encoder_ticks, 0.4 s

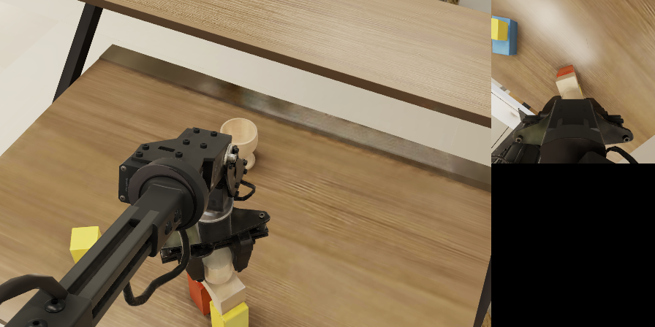R joints 10 -12 36 1 65 -33, 225 39 113, 2 0 -100, 68 -73 1, 29. Camera -26 -114 604, 58 28 -76, 44 -90 0
2167,1915,2456,2060,2782,1668,29

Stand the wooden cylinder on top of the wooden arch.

2166,1920,2459,2060,2774,1666,51
